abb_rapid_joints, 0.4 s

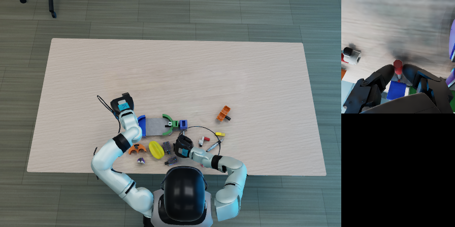R joints -55 -33 92 15 -82 17 -11, 272 -21 19, 59 -16 -80, -5 97 -23, 13, tips -10 73 124, -9 93 122, -47 42 56. L joints -110 72 -94 -10 -14 71 -17, 351 232 256, -1 0 -100, 98 19 -1, 94, tips 19 25 124, 20 136 130, 46 40 54. Camera 59 57 1200, 30 0 -95, 3 -100 1
T_ROB_R: MoveAbsJ [-54.8,-33.0,91.8,15.0,-82.4,16.7,-10.8], vmax, fine, tool0;
T_ROB_R: g_MoveTo 12.6;
T_ROB_R: Set_thumb [-9.8,72.9,124.0];
T_ROB_R: Set_index [-9.0,92.8,122.3];
T_ROB_R: Set_middle [-46.9,42.3,55.6];
T_ROB_L: MoveAbsJ [-110.2,72.4,-93.7,-10.2,-14.5,70.6,-17.2], vmax, fine, tool0;
T_ROB_L: g_MoveTo 94.0;
T_ROB_L: Set_thumb [18.7,24.8,124.2];
T_ROB_L: Set_index [20.5,135.6,130.1];
T_ROB_L: Set_middle [45.8,39.6,54.1];

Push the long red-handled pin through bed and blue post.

T_ROB_R: MoveAbsJ [-55.9,-32.2,91.0,17.9,-81.0,15.4,-12.7], vmax, fine, tool0;
T_ROB_R: g_MoveTo 0.0;
T_ROB_R: Set_index [-9.0,93.0,122.3];
